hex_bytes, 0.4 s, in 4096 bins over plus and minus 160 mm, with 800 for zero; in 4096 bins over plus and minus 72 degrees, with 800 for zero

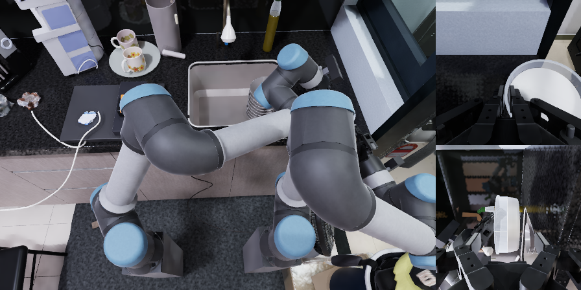R 449 744 446, -30 -1 95, 0 100 0, 74. L 414 720 580, 71 70 4, 5 0 -100, 7. Camera 835, 1 88 48, 100 -1 0

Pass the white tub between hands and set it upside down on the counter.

80A8088C98047F4808B08800800800800800800FFF
